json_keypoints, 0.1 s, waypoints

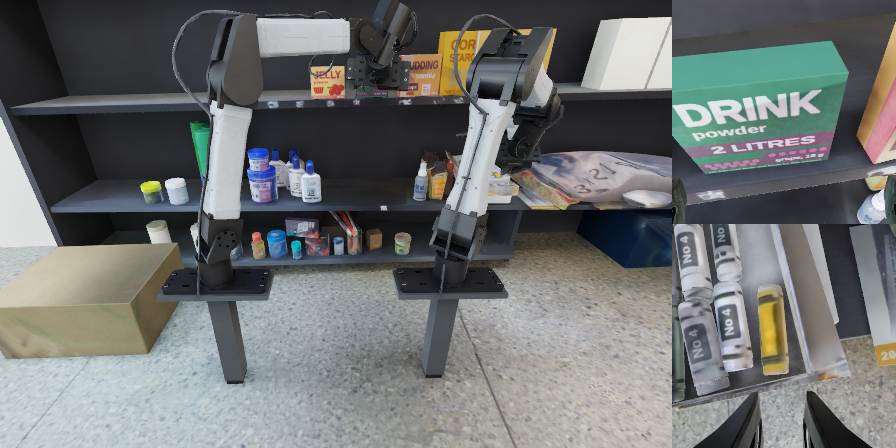R 356 -487 125, 56 -10 -82, -15 -99 2, 23. L 375 -113 352, 93 -10 -36, -12 -99 -2, 98. Camera -556 -1 439, 89 -1 -46, -1 -100 0
{"right": {"points": [288.9, -474.7, 223.9, 359.6, -465.6, 125.1, 353.3, -508.0, 125.9]}, "left": {"points": [264.0, -100.7, 395.6, 368.0, -171.9, 350.9, 382.3, -54.6, 353.4]}}

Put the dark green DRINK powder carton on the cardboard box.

{"right": {"points": [296.3, -474.9, 229.8, 370.4, -465.5, 133.5, 365.4, -507.3, 134.8]}, "left": {"points": [269.5, -99.1, 402.6, 376.7, -167.3, 360.8, 387.5, -49.6, 363.6]}}
